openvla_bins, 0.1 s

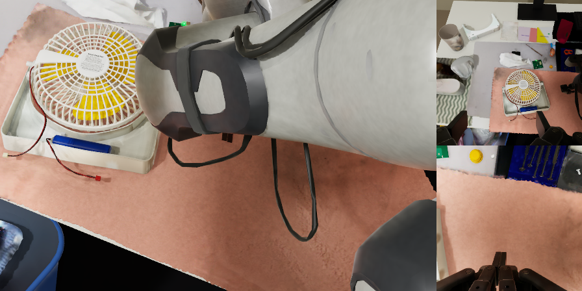R 14 -19 944, -4 48 88, 98 21 -7, 3. L -252 -177 610, 12 0 99, 95 29 -11, 88. Camera 860, 4 -48 -88

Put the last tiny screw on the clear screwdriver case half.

137 123 131 128 128 128 1 128 128 128 128 128 128 255
